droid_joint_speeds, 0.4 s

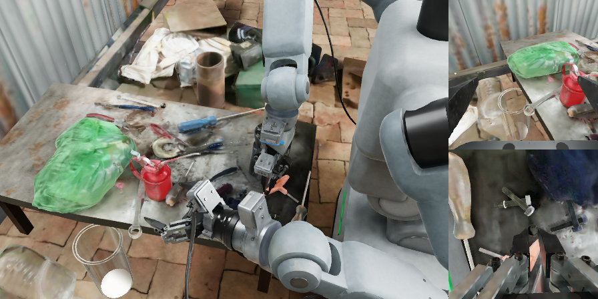R joints -127 -88 85 118 124 -36 18, 251 100 63, 1 18 -98, 100 -8 0, 11. L joints 98 -62 -73 -135 -37 35 27, 421 331 246, 93 -26 -26, -27 -96 -4, 101. Camera 169 717 859, 21 -66 -72, -95 -31 0

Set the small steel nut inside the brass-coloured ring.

[0.06, 0.12, -0.01, -0.10, -0.17, -0.12, -0.25, 1.00, 0.00, 0.00, 0.00, 0.00, 0.00, 0.00, 0.00, 0.00]
